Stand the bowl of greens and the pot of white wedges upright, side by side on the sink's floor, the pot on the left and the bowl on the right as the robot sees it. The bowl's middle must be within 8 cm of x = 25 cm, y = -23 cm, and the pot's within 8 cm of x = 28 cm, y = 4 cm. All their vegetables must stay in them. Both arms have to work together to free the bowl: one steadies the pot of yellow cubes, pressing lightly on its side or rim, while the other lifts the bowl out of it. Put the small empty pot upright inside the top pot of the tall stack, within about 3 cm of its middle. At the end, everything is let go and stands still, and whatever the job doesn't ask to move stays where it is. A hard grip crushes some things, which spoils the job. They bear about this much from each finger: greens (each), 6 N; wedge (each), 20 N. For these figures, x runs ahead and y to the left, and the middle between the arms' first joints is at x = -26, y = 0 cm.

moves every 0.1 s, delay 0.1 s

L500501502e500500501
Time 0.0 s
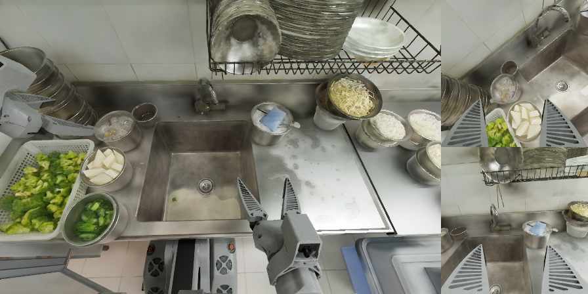C559 R530613290496538593600507502119e545618142 L403593326501582558580534450118e404559207

L502504506500501501500e499500503
L504508513500503502500e499500507
L508513520501505502500e498500510
L511517527501506502500e497500513
L513520532501507502500e496500517
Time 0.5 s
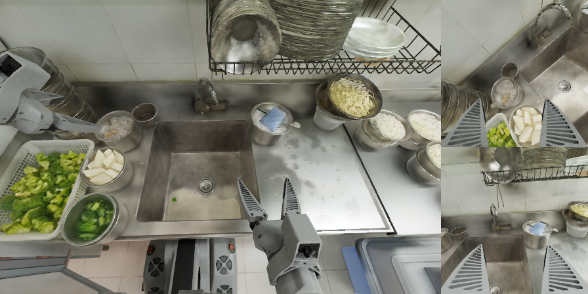C559 R530613290496538593600507502119e545618142 L405597334501581559576538447118e404559211

L518524537502508502500e495500520
L523526541504508501500e495501521
L528528544504508500500e495502524
L532528546505507499500e494503527
L536530548506506496500e494504528
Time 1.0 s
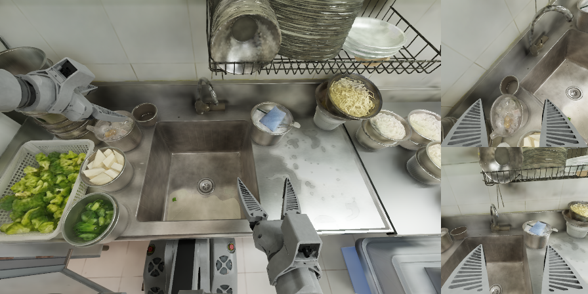C559 R530613290496538593600507502119e545618142 L417609356508576565568544441118e401559221

L538530547506505494500e494505529
L539528546507504493500e493506530
L538527544507501491500e493508530
L534526542507498489500e493509530
L528526540506496488500e493510530
